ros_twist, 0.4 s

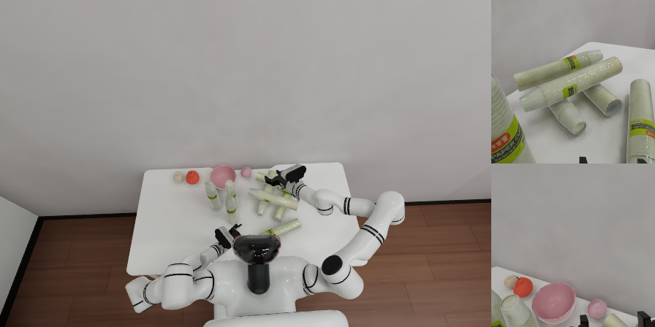R 463 -101 337, 68 45 -57, 48 -87 -11, 59. L 280 45 121, 57 -60 -56, -79 -59 -16, 59. Camera -124 31 1406, 52 -1 -85, -5 -100 -2

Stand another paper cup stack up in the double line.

right_twist: {linear: {x: 0.000, y: 0.000, z: 0.000}, angular: {x: 0.00, y: 0.00, z: 0.00}}
right_gripper: {position: 0.060}
left_twist: {linear: {x: -0.022, y: -0.107, z: -0.040}, angular: {x: 0.52, y: 0.34, z: -0.27}}
left_gripper: {position: 0.060}
